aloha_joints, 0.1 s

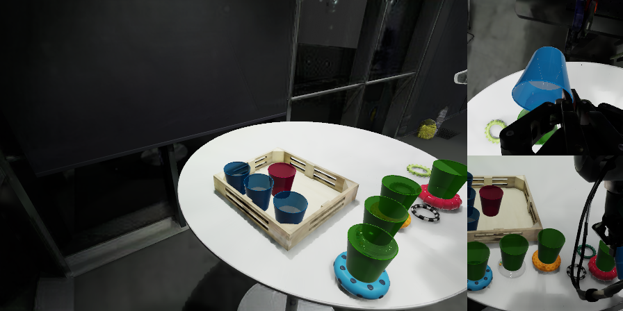R joints -9 -5 -5 -144 -13 124 -16, 372 -126 168, -26 -10 -96, -21 98 -5, 6. Camera 286 563 448, 76 -42 -49, -51 -86 -4
[-0.162, -0.095, -0.079, -2.514, -0.233, 2.161, -0.274, 0.06]

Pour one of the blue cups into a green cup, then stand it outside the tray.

[-0.135, 0.146, -0.052, -2.244, -0.274, 1.897, -0.221, 0.00]
